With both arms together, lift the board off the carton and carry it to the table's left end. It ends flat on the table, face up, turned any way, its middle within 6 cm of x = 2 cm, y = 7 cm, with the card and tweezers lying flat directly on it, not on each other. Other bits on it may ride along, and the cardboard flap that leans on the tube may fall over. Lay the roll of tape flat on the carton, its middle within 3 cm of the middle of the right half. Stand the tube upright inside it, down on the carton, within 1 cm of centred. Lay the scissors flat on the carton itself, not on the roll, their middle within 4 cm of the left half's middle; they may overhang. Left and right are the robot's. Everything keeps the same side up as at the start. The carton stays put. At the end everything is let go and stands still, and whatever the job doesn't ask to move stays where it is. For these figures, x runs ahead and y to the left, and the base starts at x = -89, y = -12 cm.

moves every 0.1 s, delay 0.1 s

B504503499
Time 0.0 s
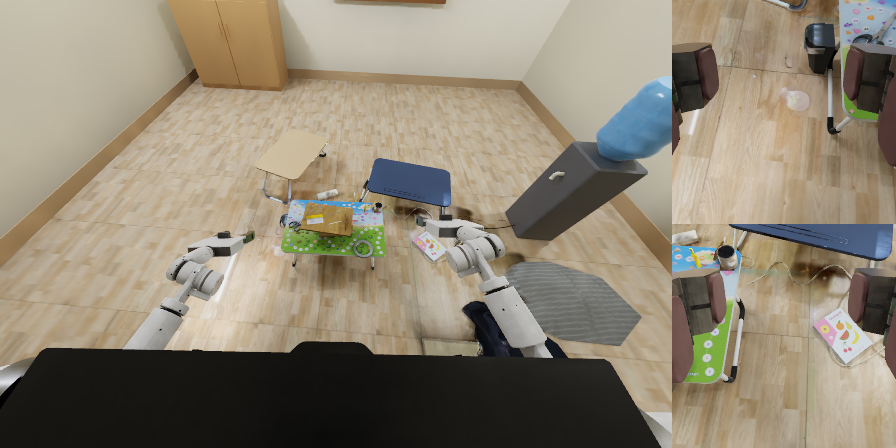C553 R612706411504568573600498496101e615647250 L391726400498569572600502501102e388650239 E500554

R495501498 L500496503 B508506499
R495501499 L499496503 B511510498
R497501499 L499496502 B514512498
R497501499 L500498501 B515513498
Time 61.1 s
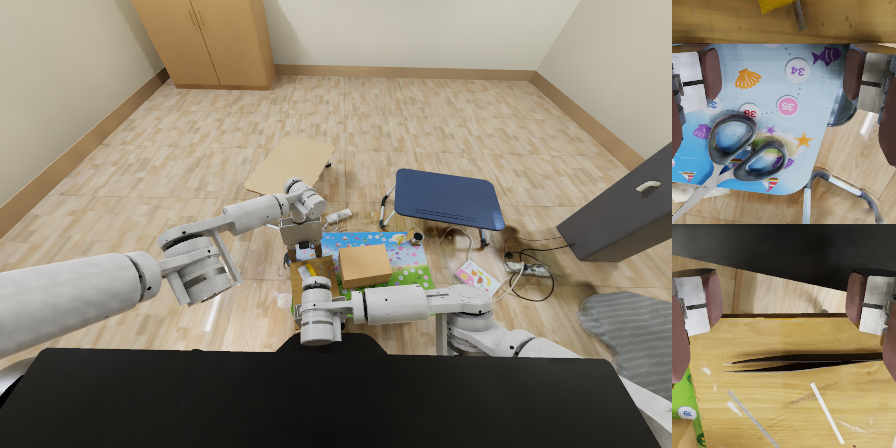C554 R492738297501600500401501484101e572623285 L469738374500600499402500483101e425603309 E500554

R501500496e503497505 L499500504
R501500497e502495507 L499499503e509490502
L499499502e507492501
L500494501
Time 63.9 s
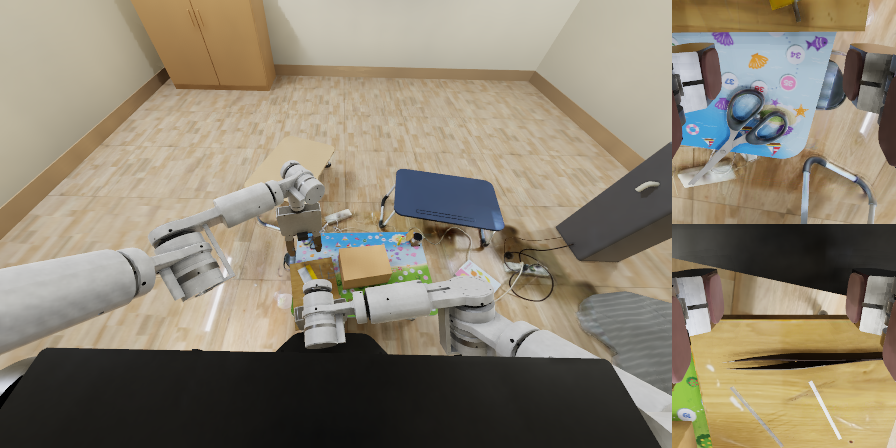C554 R492739296500600500401500484101e572620289 L469722375501600499401501483101e419604311 E500554

L499498501
L500498500
L500497500
L500497500
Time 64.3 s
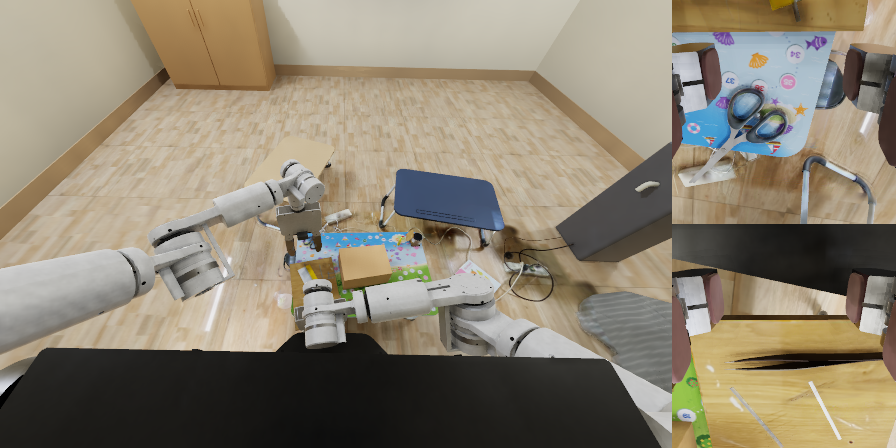C554 R493739296501600500401501484101e572620289 L469721375501600499401501483101e419604311 E500554

L500498500
L500498501
hold
hold
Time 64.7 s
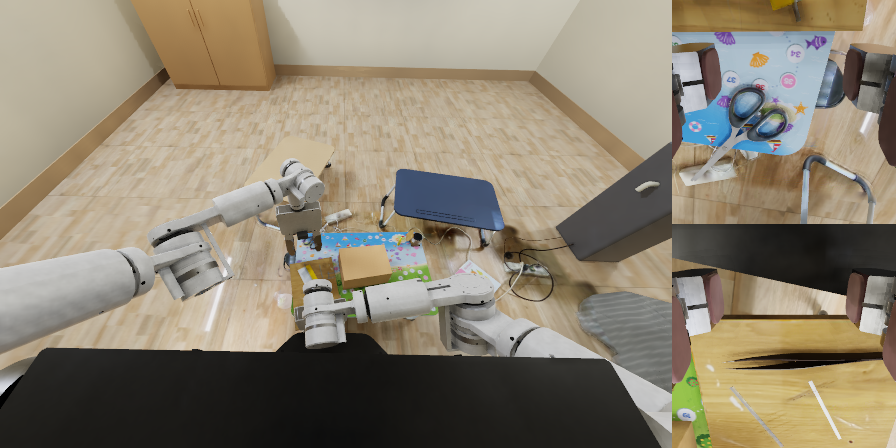C554 R493739296501600501401501484101e572620290 L469721375501600500401501483101e419603311 E500554

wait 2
R500499501
R499499503
R499500507
R498499510
R498499511 L500497501499499499500
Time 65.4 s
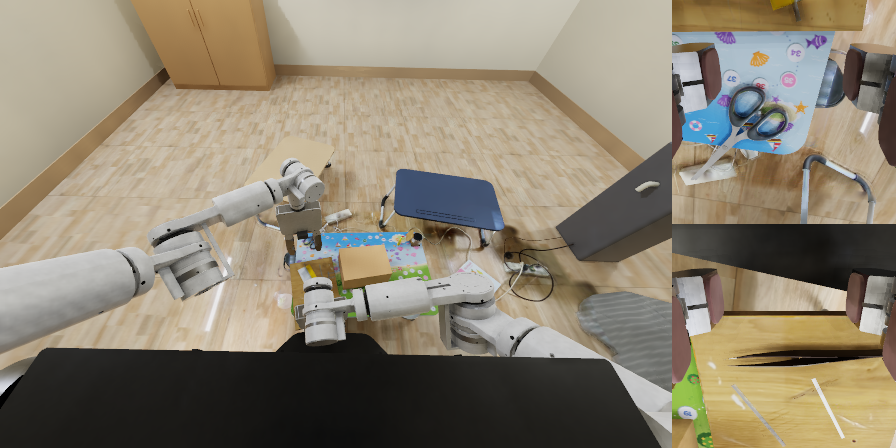C554 R493739299501600500401501484101e572619290 L469721375501600500401501483101e418603312 E500554

R498499511 L500494502499497498500
R499499510 L500489504500495498500
R499500508 L500487504500494497500
R499500507 L500486505499493496500
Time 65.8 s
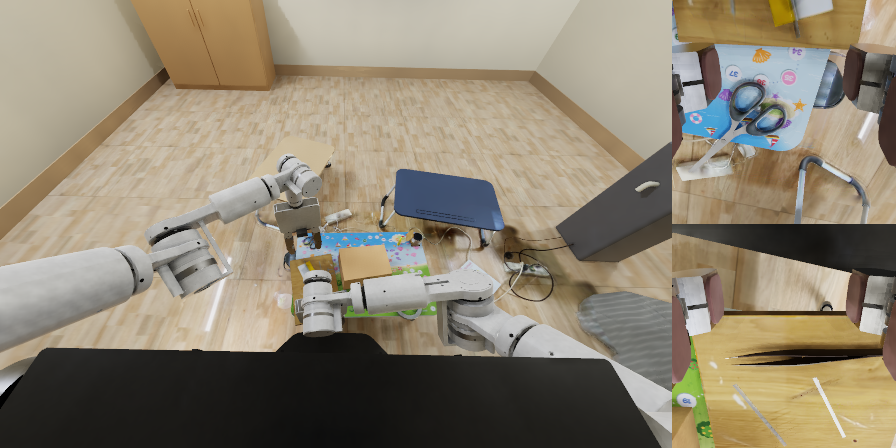C554 R493739303501600500401501484101e571618291 L469717376504600499403504477101e416603312 E500554

R499499505 L499489504499494497500
R499499504 L500488505500495497500
R499499504 L500487505500494497500e485495505
R499499505 L499486505499493496500e484493506
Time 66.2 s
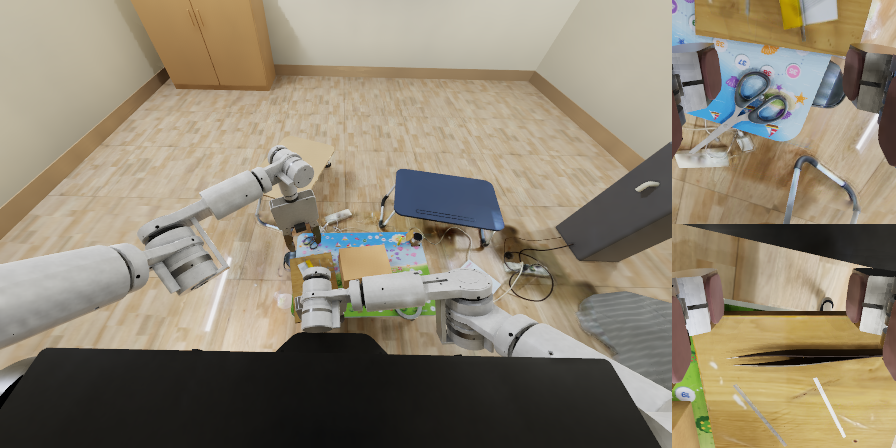C554 R492739304501600500401501484101e571617291 L469713377508600498405507469101e413602313 E500554

R499499504 L497486506499493497500
R499499504 L499486505500493497500
R499498502e499493505 L500486505500494496500
R500496501e500493506 L500487505499494496500
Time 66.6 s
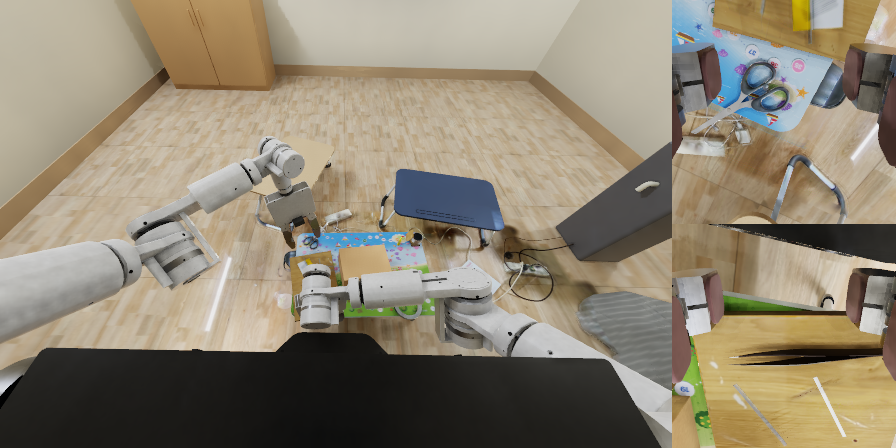C554 R492739306501600500401501484101e570616292 L470706380515599499410513459101e407601315 E500554

R501496502 L499487505499493497500e486494504
R500496500 L500486505500493497500e484495504
R500496499 L498486506500493497500
R500489497 L499478507499489494500
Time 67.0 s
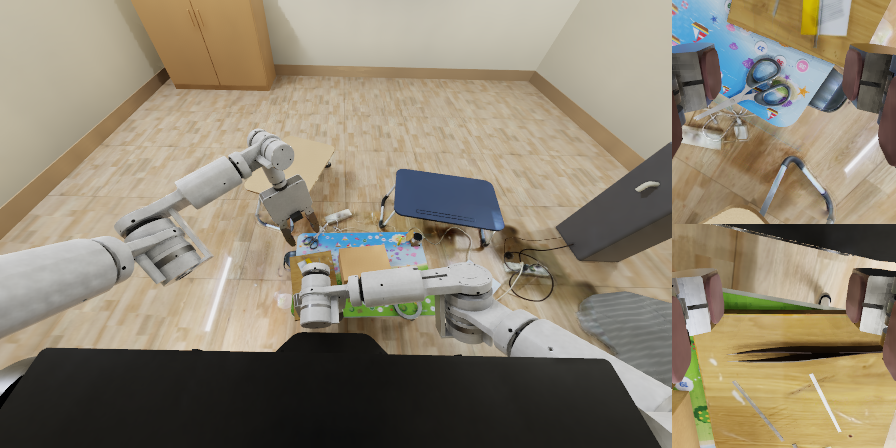C554 R491737306501600501401501484101e570614294 L469701382519598499416516449101e402600316 E500554

R501482495 L500469510499485492500
R500475496500497500500 L499470511499485492500
R500470499500494500500 L499473510499487493500
R499476501500493501500 L499481507499491495500
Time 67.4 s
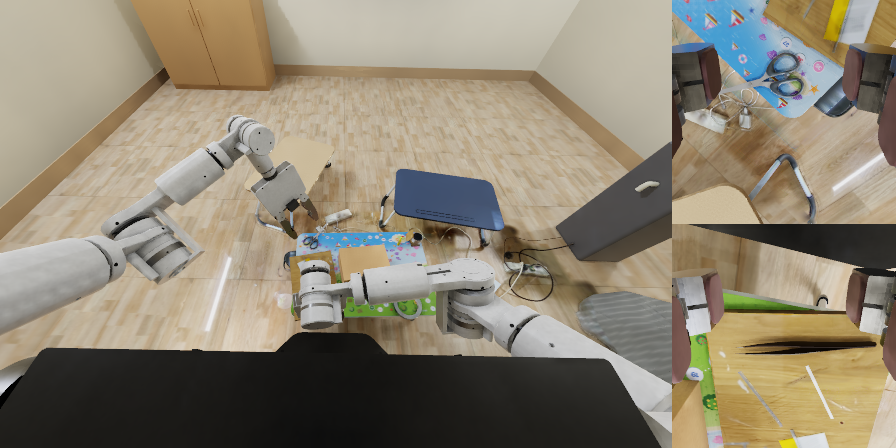C554 R492729304501600500402501481101e571613295 L470690386529596502429523433101e396601316 E500554

R499484501500494501500 L500488504500494497500
R500492501500497500500 L500495502500497498500
R500497501e499502497
Re499504496
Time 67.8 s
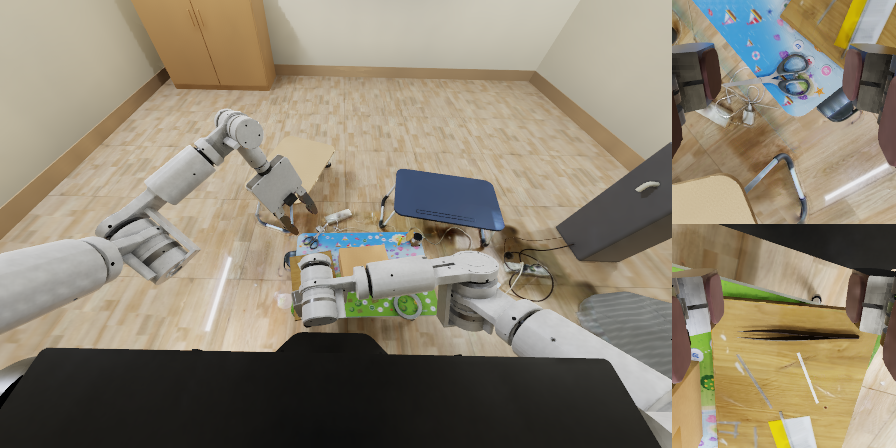C553 R492723309500600501403500474101e572610303 L469685392533594504436526427101e393601319 E500554

hold
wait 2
Re500501499
R502500500499497500500e504503499
R505500500499494501500e509506498
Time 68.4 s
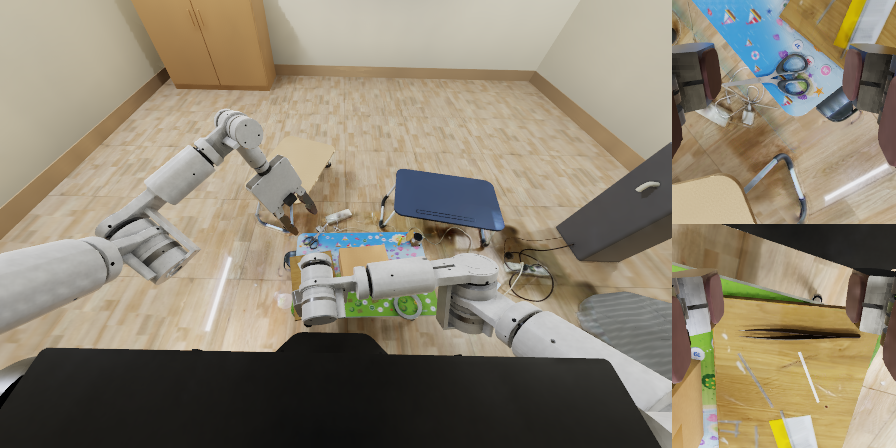C553 R492723309500600500404500472101e573612302 L469685392533594504436526427101e393601319 E500554

R508499501498493502500e515510497
R512499501498492503500e519513496
R515500503498490503500e523516494
R519500505498488503500e524517492
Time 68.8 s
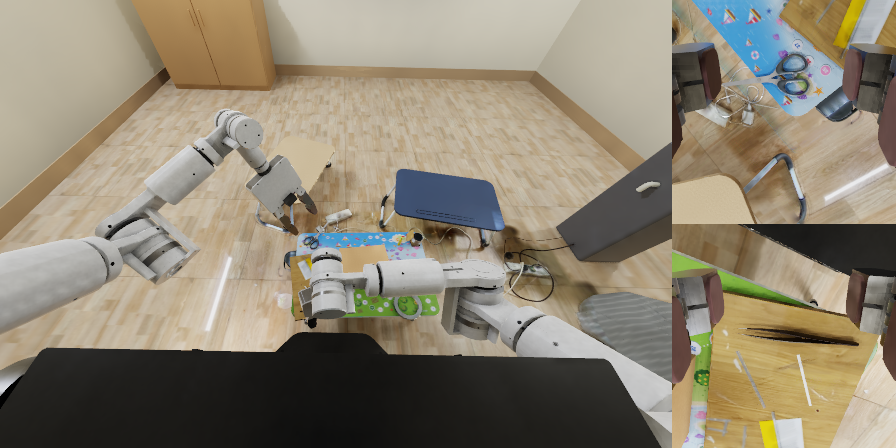C553 R495723309497600498408497461101e579615301 L469685392533594504436526427101e393601319 E500554

R523500507498488503500e527518490
R529501509498488503500e531519488
R534501511499488503500e533520485
R539502513500488503500e535520483
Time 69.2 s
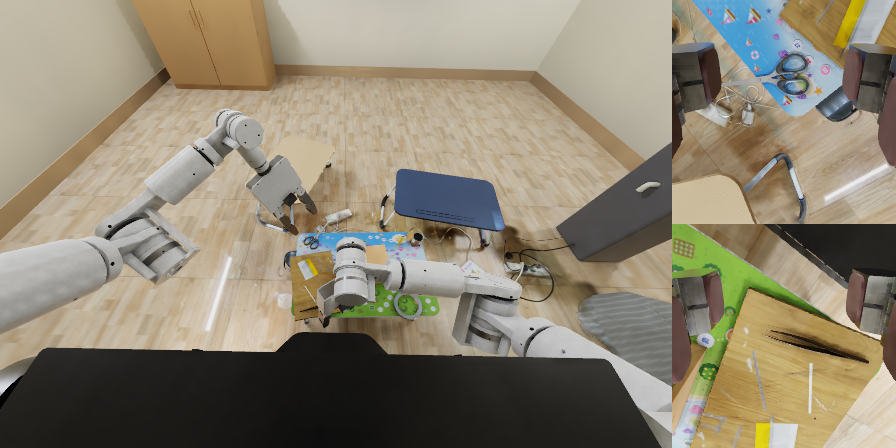C553 R508723314493600495419492442101e592624295 L469685392533594504436526427101e393601319 E500554

R544503514500487503500e536519481
R550503515501487502500e536518479
R554503515502488501500e536516477
R558504514502489500500e535514476
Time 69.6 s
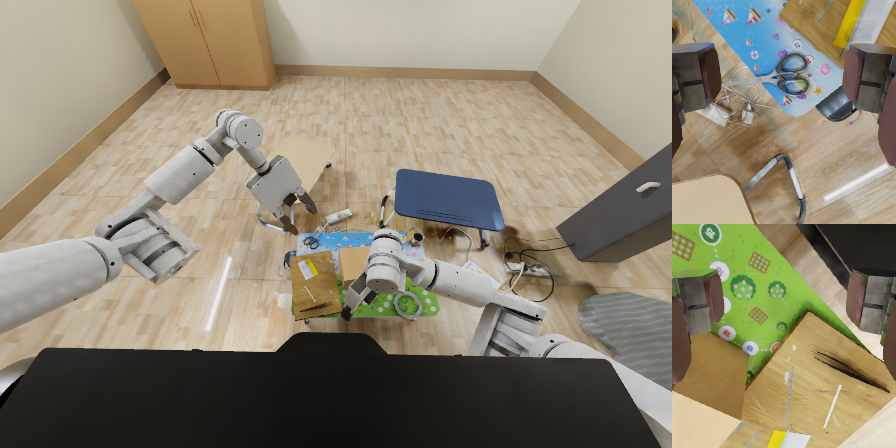C554 R528724315492600495433491426101e606632282 L470685387533594504436526428101e393602315 E500554

R561504512502490499500e534512476
R562503511503490498500e532509476
R561501509503491497500e530507476
R559500506502492497500e526506478
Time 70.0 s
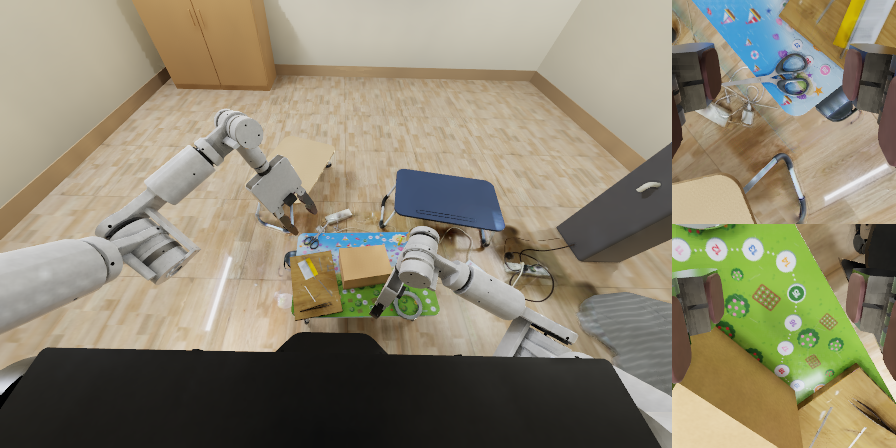C554 R550725320494600498444495417101e618636273 L470685387533594504436526428101e393602315 E500554

R554500504501493497500e524504479
R548500503501494497500e520502483
R539499502501495497500e516502485
R529499501501497498500e512501488
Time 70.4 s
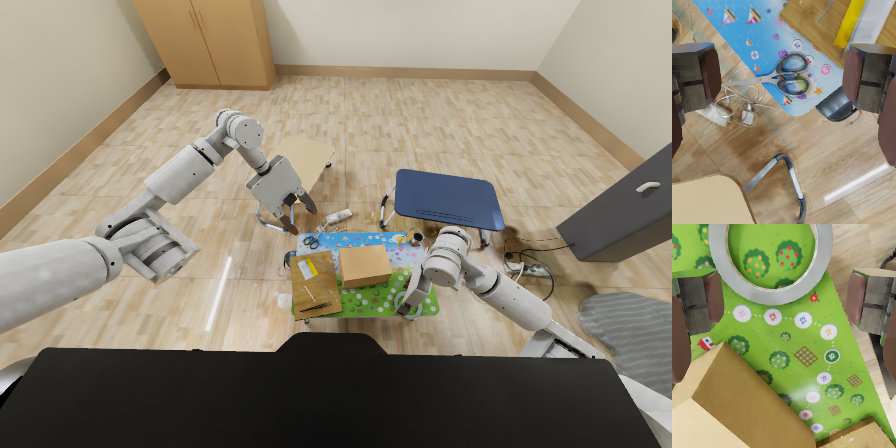C554 R573725321499600500454499411101e627638265 L470685387533594504436526428101e393602315 E500554

R517499500e508500492
R507500499e503500497
R502500500
hold
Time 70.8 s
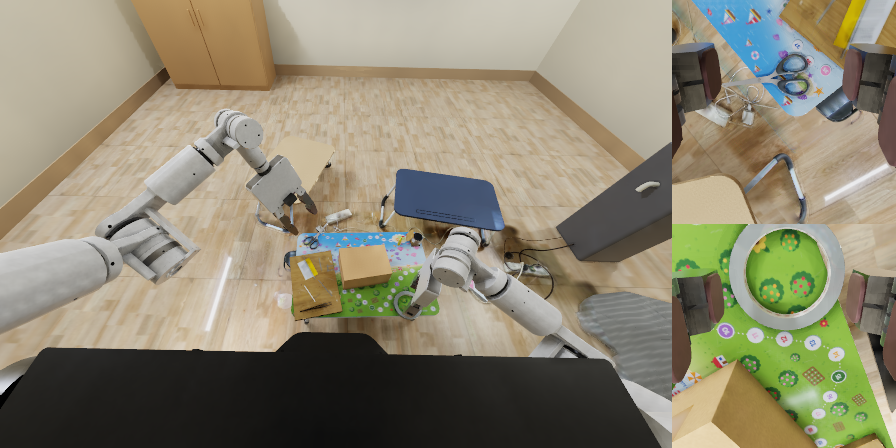C554 R577725322500600500455500411101e630638263 L470685387533594504436526428101e393602315 E500554

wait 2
R501500499500500500461
R501501500500499500461
R501504500500500499466
R501506499500500499460
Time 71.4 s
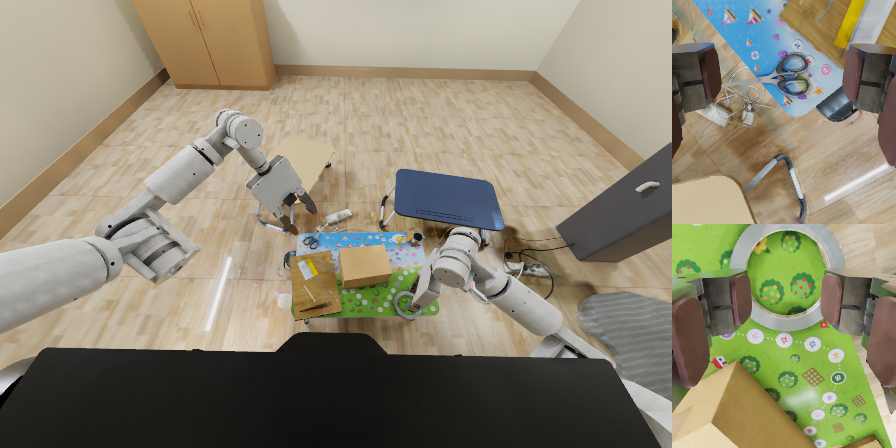C554 R578725322501600500455501410019e630638262 L470685387533594504436526428101e393602315 E500554

R500508499
R501510499e496504492
R501510499e496505491
R499510499
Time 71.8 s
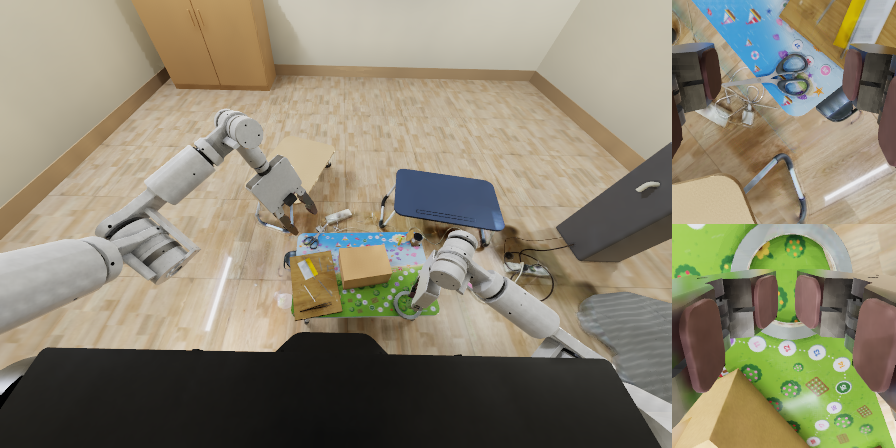C554 R578729321501600500456501410023e629639261 L470685387533594504436526428101e393602315 E500554

R500510499
R500510499
R501511499
R501511499
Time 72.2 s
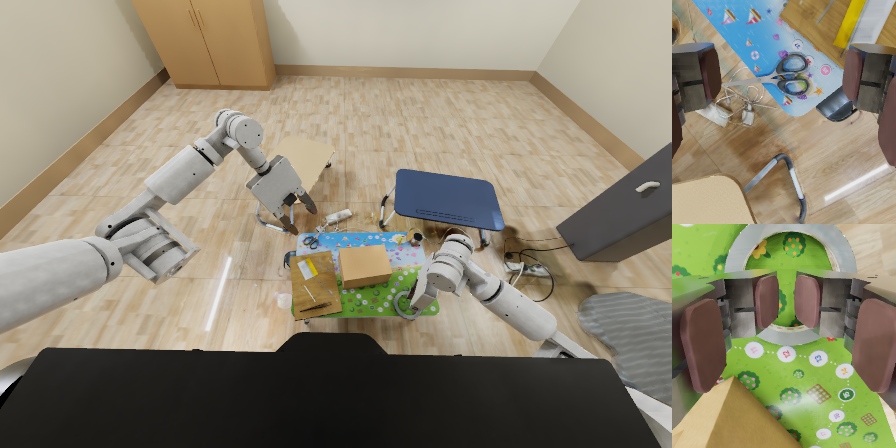C554 R578732322501600500456501410023e629640259 L470685387533594504436526428101e393602315 E500554

R501511499
R500512500
R500510499
R500508499
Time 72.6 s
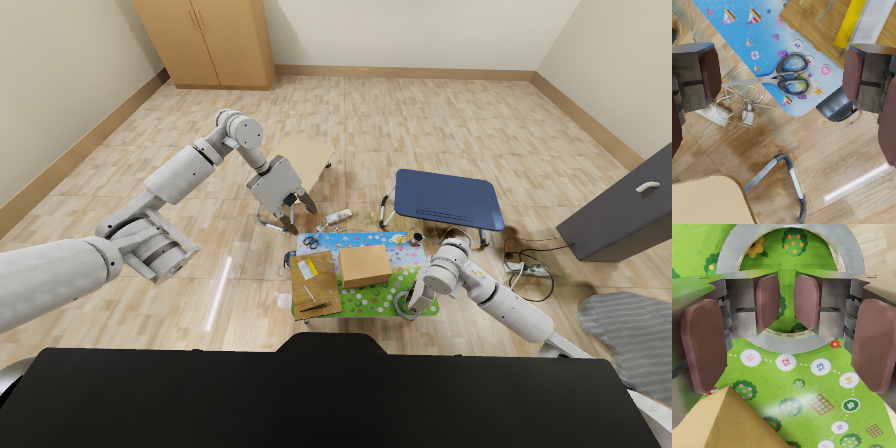C554 R578737322501600500456501410023e628640258 L470685387533594504436526428101e393602315 E500554

R500505499
R501502500
R500501500500499500540e496502496
R500500500500500500540e496502496
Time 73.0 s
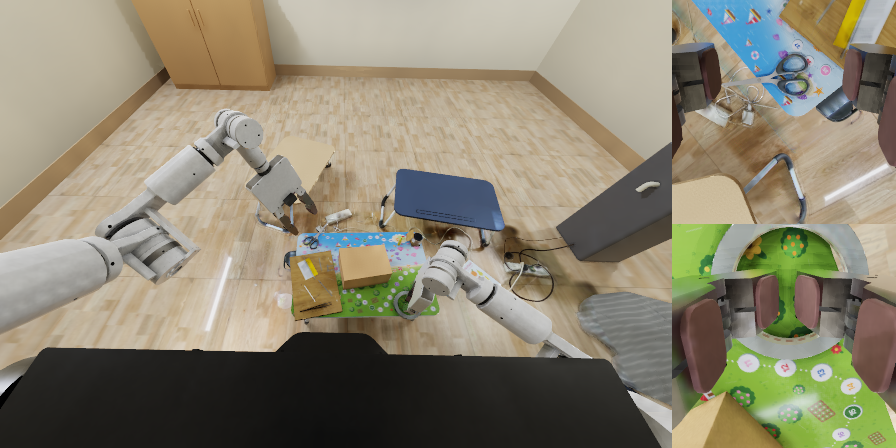C554 R579739322501600501456501410043e628640258 L470685387533594504436526428101e393602315 E500554

R498500499500500500540
R500500500500500500540
R500500499500500500539
R500499500500500500538
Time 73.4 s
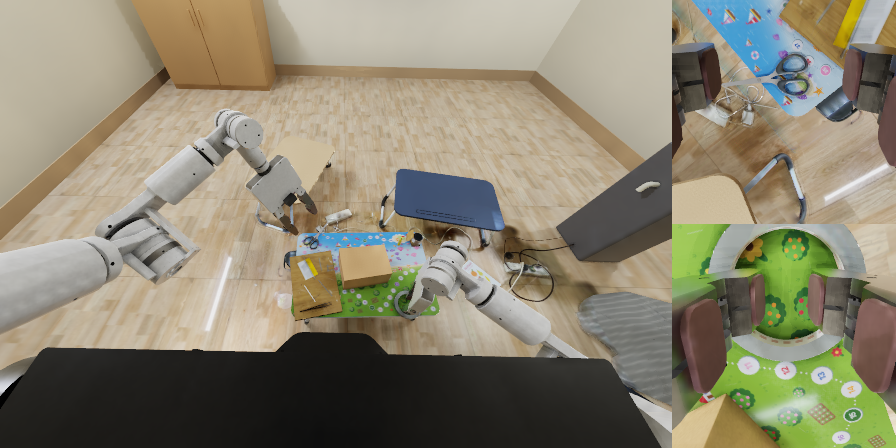C554 R578739321501600500456501410052e628641257 L470685387533594504436526428101e393602315 E500554

R500497500500500500538
R500494500500500500538
R500486501500500500538
R499478502500500500538
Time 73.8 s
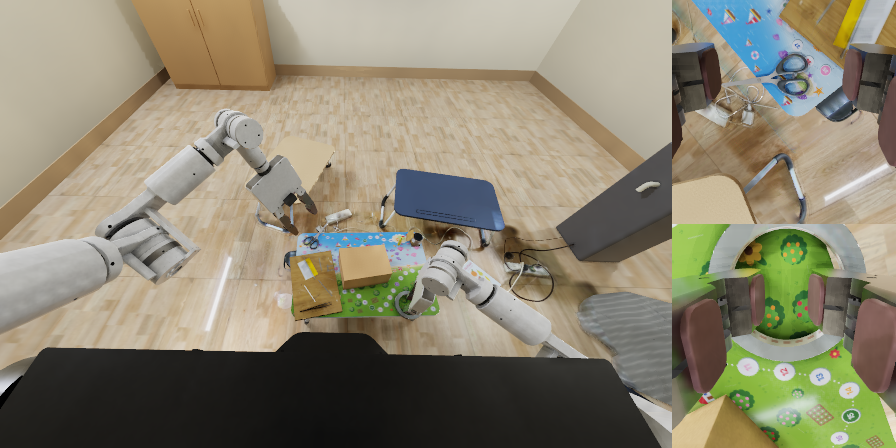C554 R579738321502600500456501410052e627640258 L470685387533594504436526428101e393602315 E500554

R496468505500500500538
R494462507500500500538
R492457510501500501538
R492454510501500501538e484497518
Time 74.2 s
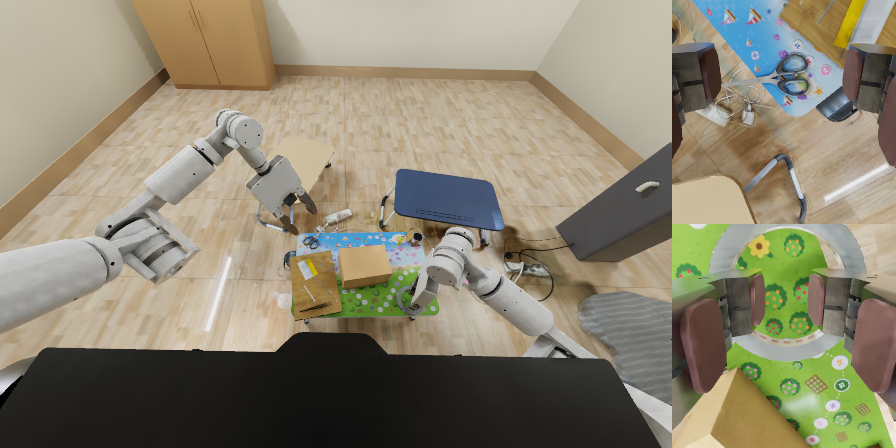C553 R577721328502600500457500410052e625638270 L469685391533594504436526427101e393601319 E500554

R493458510501500500538e481497518
R491463508500500501538
R494473506500500501538
R496482505501500500538
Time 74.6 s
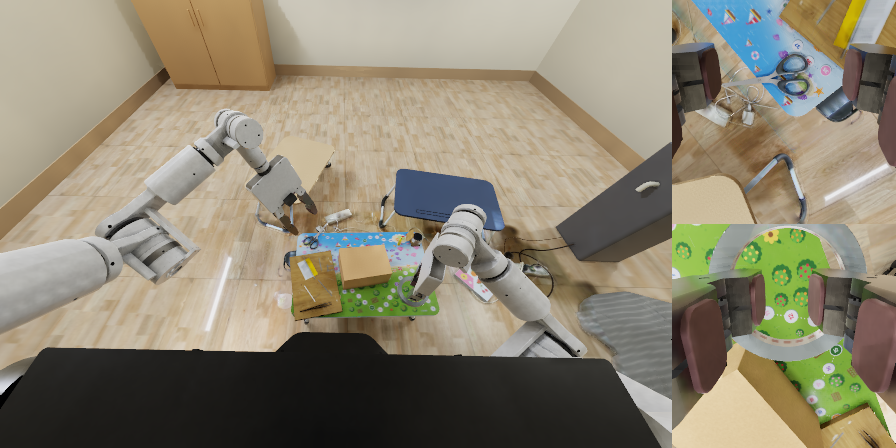C553 R575706331501600500457500410052e620637276 L469685391533594504436526427101e393601319 E500554

R498492502501500500538
R499498501500500500538
R500500500500500500538
R500499500500500500538
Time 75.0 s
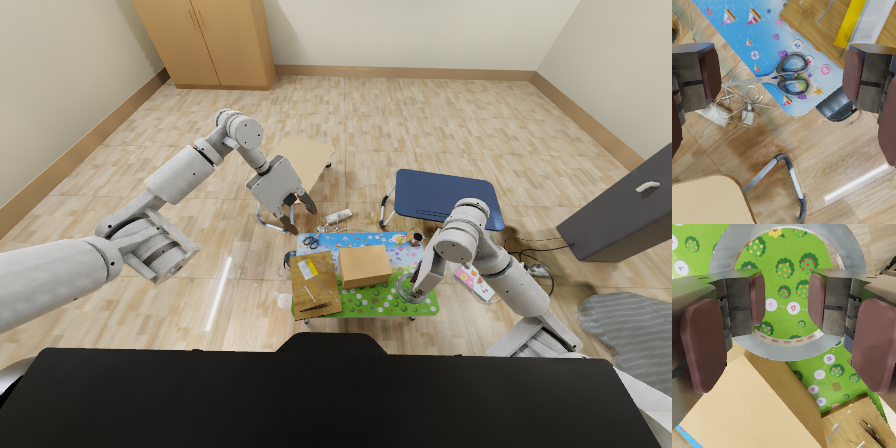C553 R574704332501600500457501410052e618636278 L469685391533594504436526427101e393601319 E500554

R500499499500500500538
R500500500500500500538
R495501504500500500538e498498504
R484504513499499501538e492494513
R471507526499498501538e484487525
R462508537499498501538e478480535
R459508544499498500538e473474540
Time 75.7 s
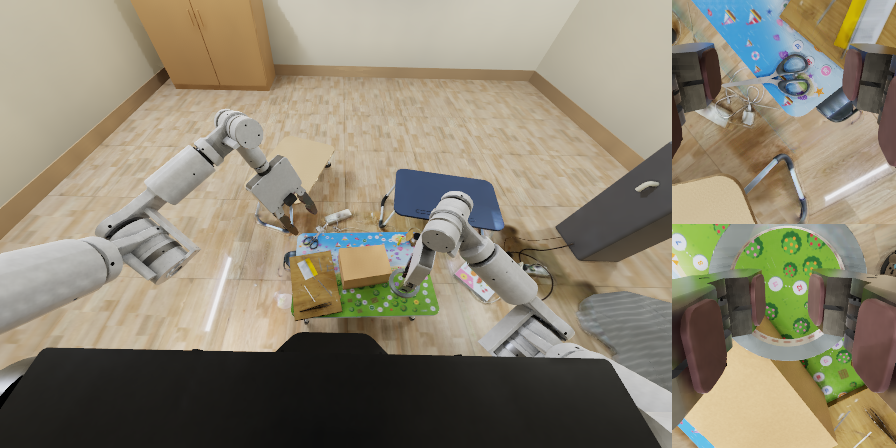C553 R563708341499600499458499409052e613631287 L469685391533594504436526427101e393601319 E500554

R462506548500499499538e471470540
R468503548501501499538e472468536
R476499545502502499537e475470530
R484497537502502499537e480475523
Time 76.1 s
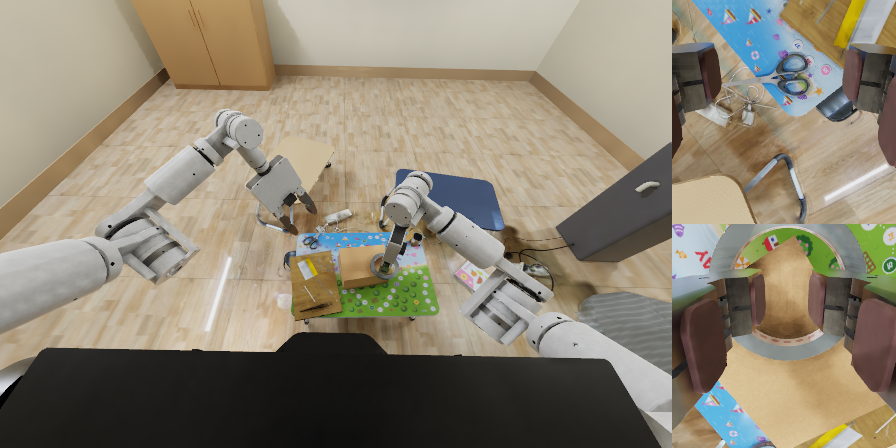C553 R550710361500600500457500410052e603620301 L469685391533594504436526427101e393601319 E500554

R491497523501501499537e487483514
R497498510500500499537e495492506
R499499502500500500537
R500499500500500500537
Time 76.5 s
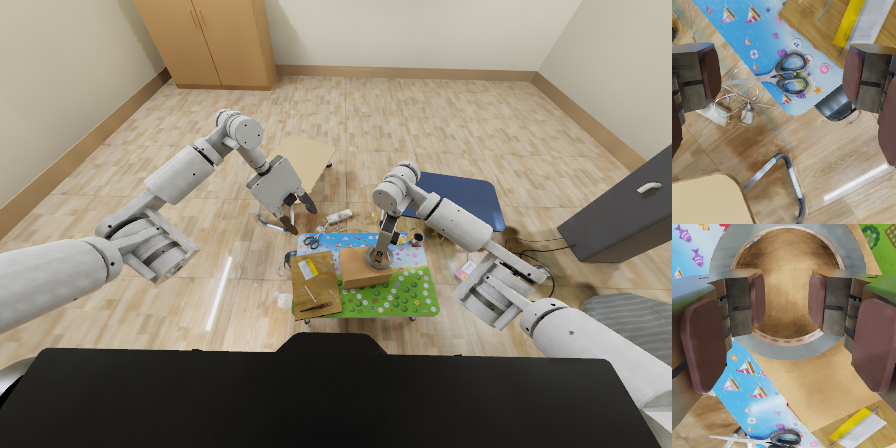C553 R548709367501600500456501410052e599615305 L469685392533594504436526427101e393601319 E500554

R500500500500500500537
R500500500500500500537
R500499500500500500537
R500500500500500500537
R500502499500500500537
R500502500500500500537
R500502500500500500537
R500502500500500500537
R500502500500500500537
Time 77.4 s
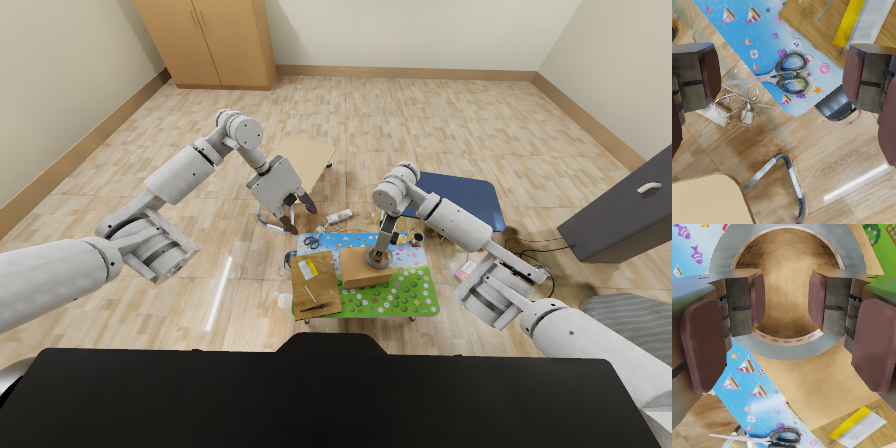C553 R547710367501600501456501410052e599615305 L469685392533594504436526427101e393601319 E500554

R500502500500500500537
R500502500500500500537
R500502500500500500537
R500502500500500500537
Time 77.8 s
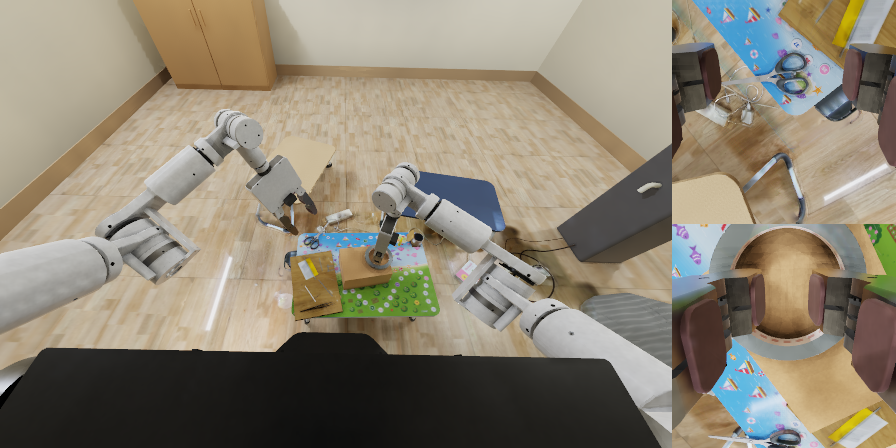C553 R547711367501600501456501410052e599615305 L469685392533594504436526427101e393601319 E500554

R500503499500500500537
R500503499500500500537
R500502500500500500537
R500501500500500500537
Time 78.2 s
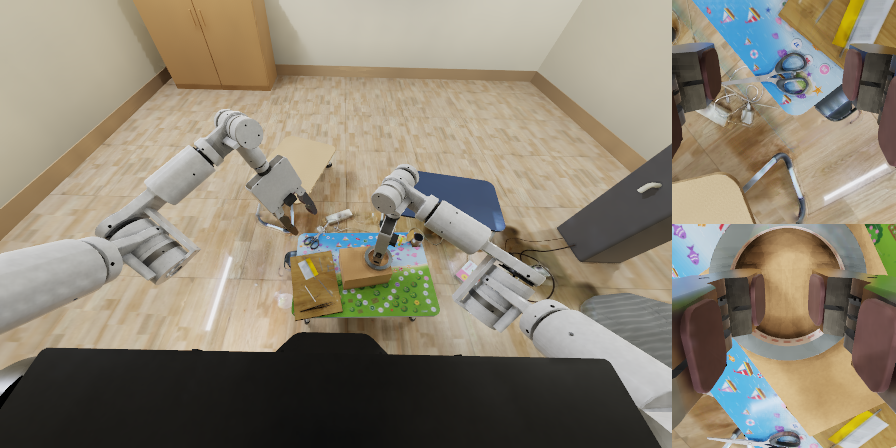C553 R547712367501600501456501410052e599616305 L469685391533594504436526427101e393601319 E500554

R500501500500500500482
R500500500500500500482
R501500500500500500492
hold
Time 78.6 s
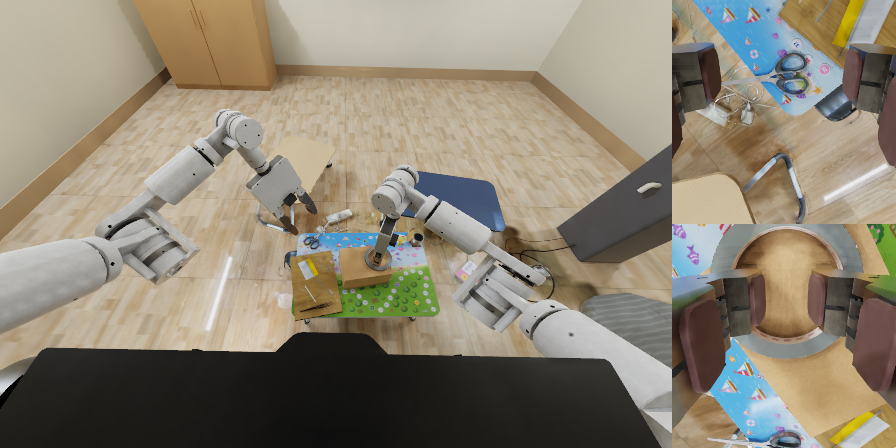C553 R547712367501600501456501410045e599616305 L469685391533594504436526427101e393601319 E500554

hold
hold
hold
hold
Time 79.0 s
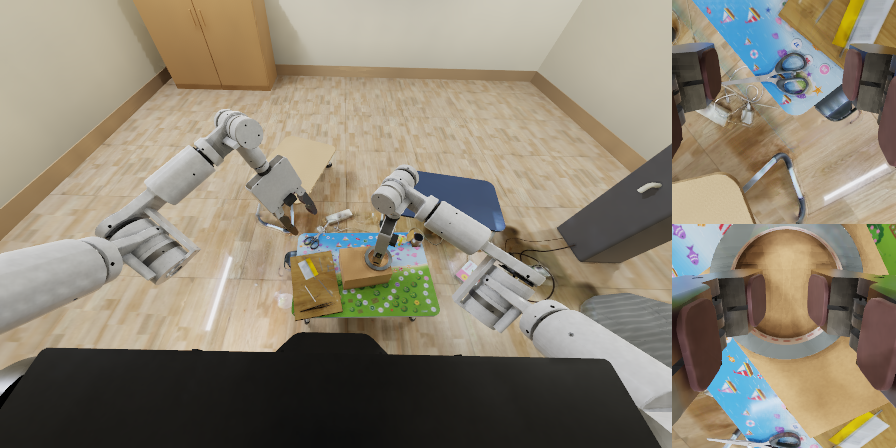C553 R547712367501600501456501410046e599616305 L469685391533594504436526427101e393601319 E500554

hold
hold
hold
hold
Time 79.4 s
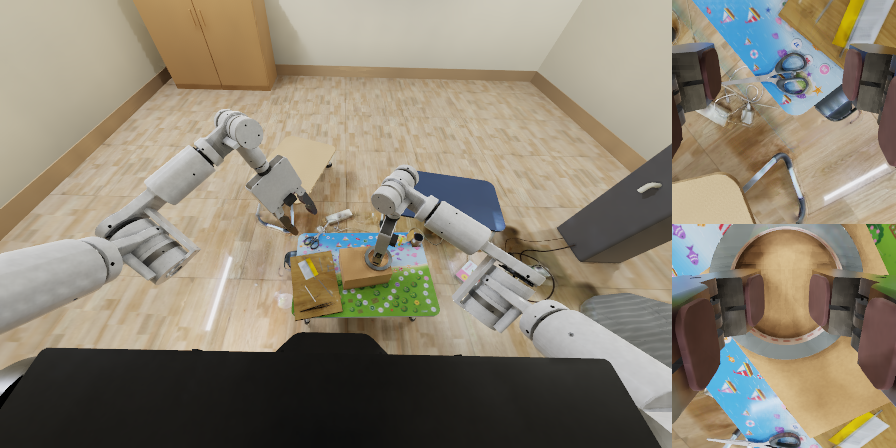C553 R547712367501600501456501410045e599616305 L469685391533594504436526427101e393601319 E500554

R499499500
R500498500
R500493500
R500488500
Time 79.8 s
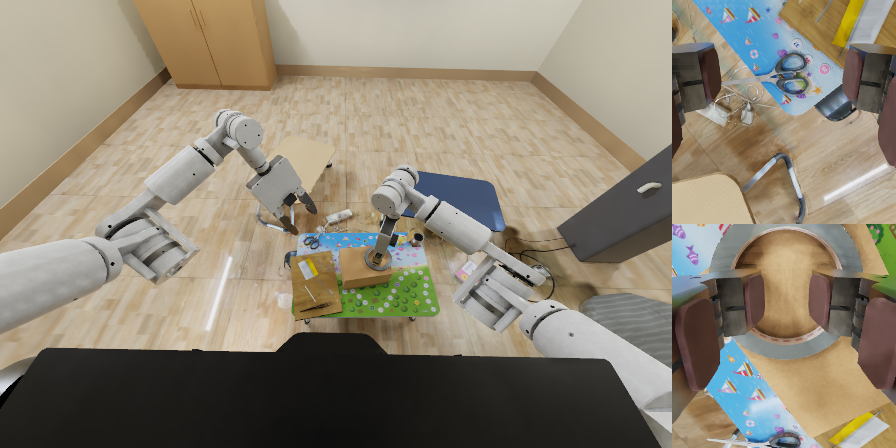C553 R547712367501600500456501410046e599615305 L469685391533594504436526427101e393601319 E500554

R502482503500500500507
R505477506500500500509
R514473513500500500532
R523471518500500500529
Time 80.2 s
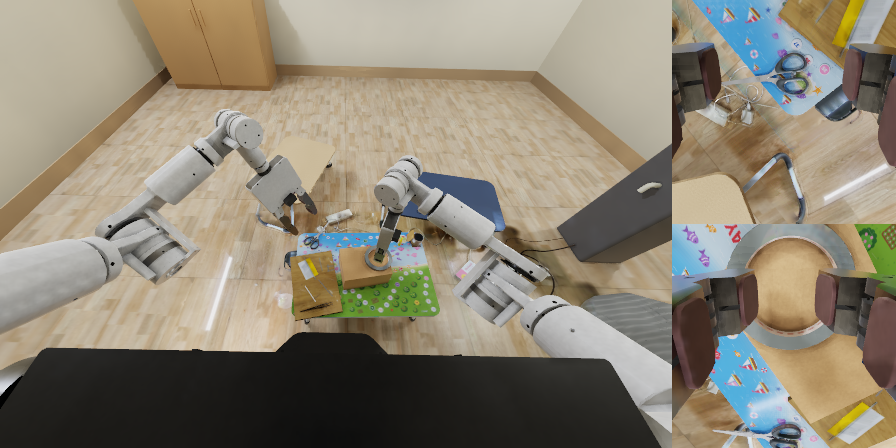C553 R549704368501600500457501410063e600613307 L469685391533594504436526427101e393601319 E500554

R522475517501501500527
R517481514501501500517
R509491507500500500506
R502497503
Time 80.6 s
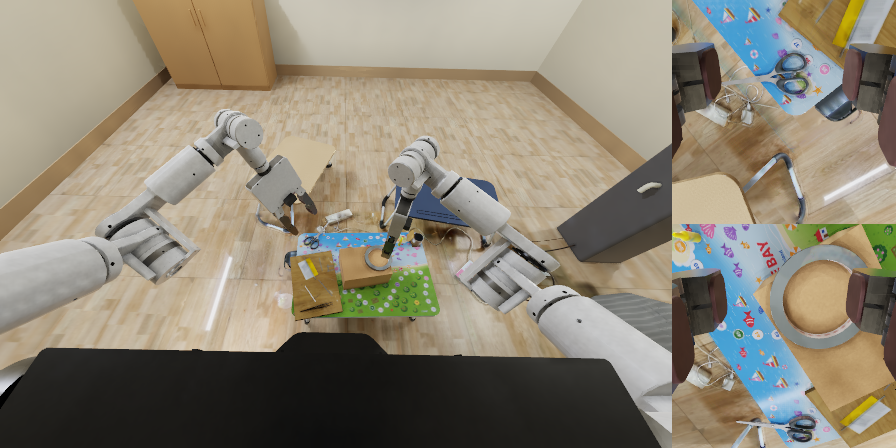C553 R557695374501600501456502410101e603608311 L469685392533594504436526427101e393601319 E500554

hold
hold
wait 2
R508505512502502502500e505503498
R532518542506505504500e513509493
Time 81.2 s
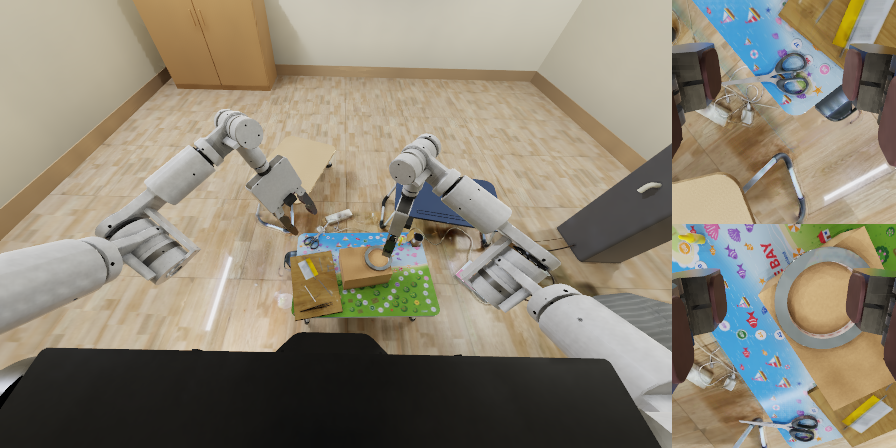C553 R557695377500600502456502410101e605609310 L469685391533594504436526427101e393601319 E500554

R568536567509509504500e520515488
R599548569510511502500e524518485
R608550549508509498500e523517485
R579536523504505497500e516511489
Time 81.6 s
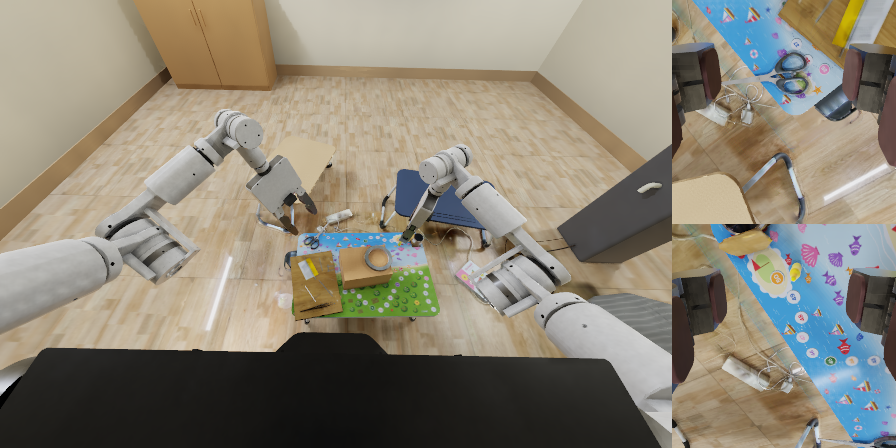C553 R588710401498599515447512416101e611614306 L469685391533594504436526427101e393601319 E500554

R534516505e507505495
R505503501
hold
hold
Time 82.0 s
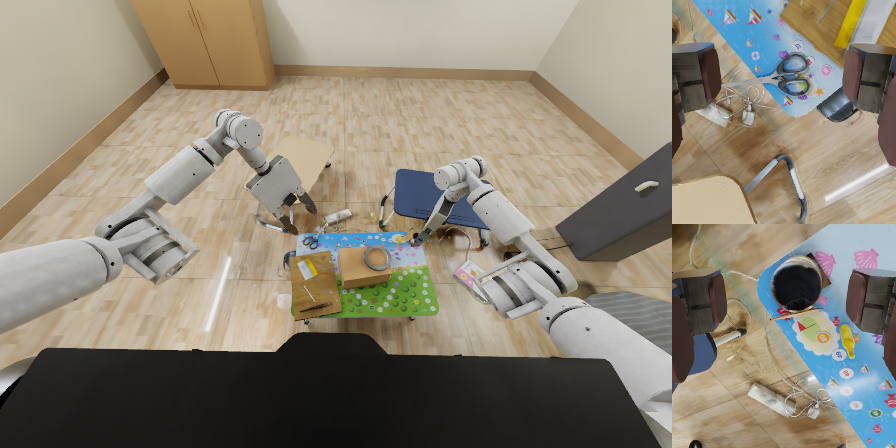C553 R603717404501599517444515418101e615616304 L469685391533594504436526427101e393601319 E500554

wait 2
R500501500
R499502500
R498505500
R497507501
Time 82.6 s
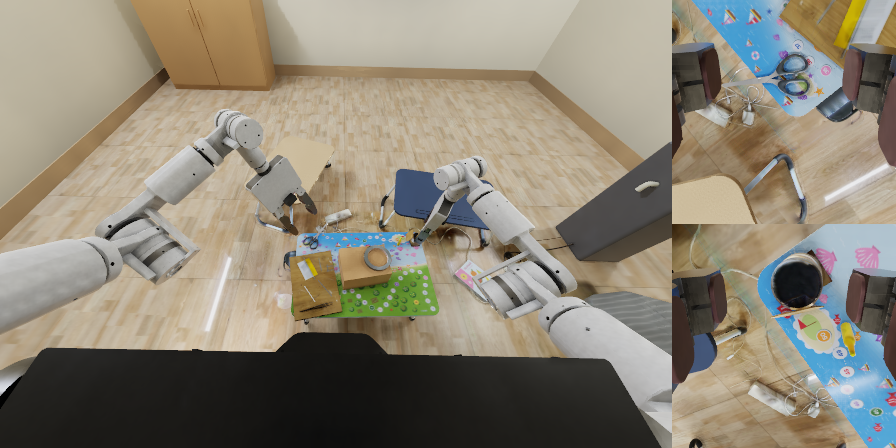C553 R603718405501598517444515418101e614616304 L469685391533594504436526427101e393601319 E500554

R497509501
R497511500501500501500
R498512500
R500513499
